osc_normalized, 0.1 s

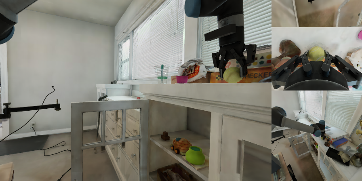R 771 -289 35, 13 -3 -99, 25 97 0, 57. Camera 186 -443 -11, 63 78 -4, 78 -63 1

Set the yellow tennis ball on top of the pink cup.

[-0.017, 0.015, 0.062, 0.003, 0.006, -0.002, 0.18]
